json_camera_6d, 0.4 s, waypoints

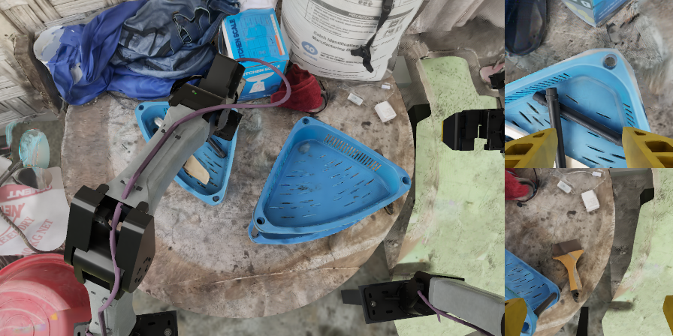R 389 -68 613, -9 -15 98, 99 -6 9, 94. L -79 -110 801, -1 -8 100, 92 40 4, 44. Camera 832, 7 -33 -94
{"right": {"position": [0.389, -0.068, 0.613], "rotation": [-0.044, -0.988, -0.151, 0.995, -0.057, 0.085], "gripper": 0.094}, "left": {"position": [-0.079, -0.110, 0.801], "rotation": [0.403, -0.913, -0.068, 0.915, 0.401, 0.044], "gripper": 0.044}}

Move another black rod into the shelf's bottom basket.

{"right": {"position": [0.389, -0.068, 0.613], "rotation": [-0.044, -0.988, -0.151, 0.995, -0.057, 0.085], "gripper": 0.094}, "left": {"position": [-0.106, -0.121, 0.808], "rotation": [0.435, -0.900, 0.038, 0.867, 0.430, 0.253], "gripper": 0.045}}
